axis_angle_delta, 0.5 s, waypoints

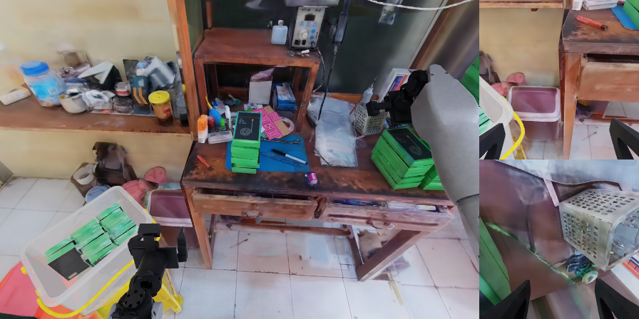R 813 -472 140, 45 -18 -88, 89 5 45, 56. L 453 249 26, 94 0 -34, 0 -100 0, 89. Base. Camera 158 58 629, 68 -1 -73, -1 -100 1

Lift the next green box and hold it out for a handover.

right position: -3.9 -0.4 -0.1; rotation: -0.70 -0.58 0.40 0.6; gripper: 5.7
left position: 0.0 0.0 0.0
base: 0.0 0.0 0.0
